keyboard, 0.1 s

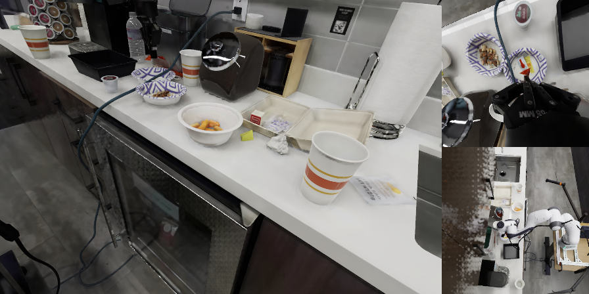R -214 206 812, 11 99 -12, -61 17 77, 0. Camera 304, 6 58 82, 100 -10 0

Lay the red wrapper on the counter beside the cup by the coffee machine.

-
